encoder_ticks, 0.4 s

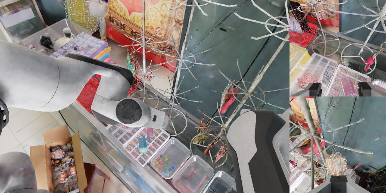R joints 139 12 -119 -123 31 152 14, 579 -75 445, 54 29 -79, 49 -87 2, 0. L joints -21 -4 24 -151 77 167 -48, 471 291 212, 48 22 -85, 41 -91 0, 48. Camera 147 -3 888, 46 42 -78, 68 -74 0
3630,2186,689,645,2401,3782,2213,0,1812,2000,2324,332,2921,3948,1497,48

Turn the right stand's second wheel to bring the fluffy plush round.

3654,2224,690,628,2435,3781,2243,0,1784,1808,2391,263,2673,3910,1932,49
